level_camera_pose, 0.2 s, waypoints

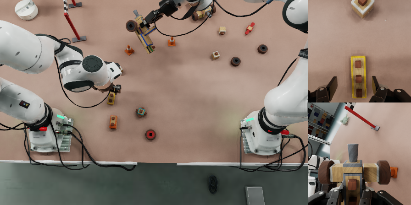R -51 903 689, -80 52 -31, 27 77 57, 32. L -230 1076 414, -1 100 6, 99 2 -14, 66. Camera 1123, 0 95 31, 100 0 0
R487726422420552469527577557032 L442769354499600506599502486066

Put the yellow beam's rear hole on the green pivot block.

R491728417429565472517553583000 L444776352500600500599500487065
